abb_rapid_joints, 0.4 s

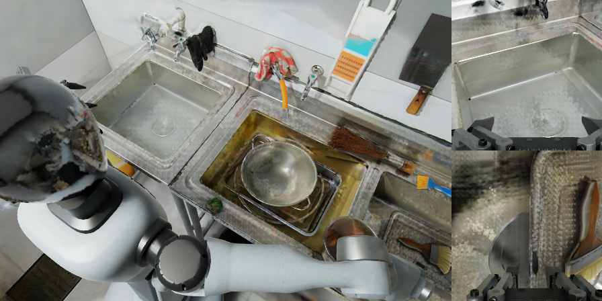R joints -153 -32 33 51 37 7 3, 461 -825 20, 49 -40 -78, 85 0 53, 29. L joints 143 -52 -114 -121 -53 34 51, 308 469 320, 76 -30 -58, -38 -92 -3, 102. Camera -53 -355 1132, 45 29 -85, 54 -84 -1
T_ROB_R: MoveAbsJ [-153.2,-31.9,33.5,50.5,37.3,6.8,3.2], vmax, fine, tool0;
T_ROB_R: g_MoveTo 29.4;
T_ROB_L: MoveAbsJ [142.9,-51.5,-113.9,-120.8,-52.5,33.6,51.0], vmax, fine, tool0;
T_ROB_L: g_MoveTo 101.8;

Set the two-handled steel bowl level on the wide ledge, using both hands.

T_ROB_R: MoveAbsJ [-140.7,-29.7,27.6,57.8,32.9,4.4,1.8], vmax, fine, tool0;
T_ROB_R: g_MoveTo 31.0;
